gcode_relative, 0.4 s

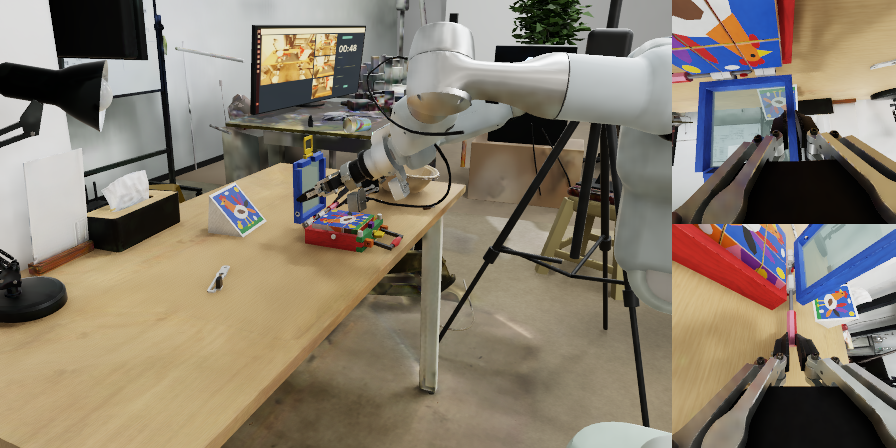R 711 -161 39, 50 69 -52, 71 1 71, 14. L 708 30 108, 87 2 -49, -2 100 0, 11. Camera 121 1120 484, 40 -86 -33, -91 -42 0

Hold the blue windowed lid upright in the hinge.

T1 G91 G1 X-0.1 Y4.6 Z0.0 A0.0 B0.0 C0.0 S0.0
T2 G91 G1 X0.0 Y0.0 Z0.0 A0.0 B0.0 C0.0 S0.0
